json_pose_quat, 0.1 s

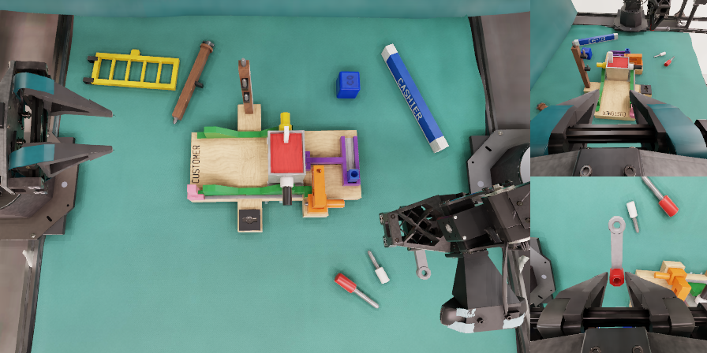R -87 -217 132, 2 0 -100, -10 100 -1, 18. L 23 216 248, 8 -93 -35, -100 -9 0, 40. Camera -130 10 673, 22 0 -98, 0 -100 0
{"right": {"position": [-0.087, -0.217, 0.132], "rotation": [0.008, -0.050, 0.999, -0.003], "gripper": 0.018}, "left": {"position": [0.023, 0.216, 0.248], "rotation": [0.383, 0.606, -0.556, 0.420], "gripper": 0.040}}

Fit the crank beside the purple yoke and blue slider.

{"right": {"position": [-0.069, -0.203, 0.150], "rotation": [0.003, 0.090, 0.996, 0.008], "gripper": 0.000}, "left": {"rotation": [0.384, 0.606, -0.556, 0.420]}}
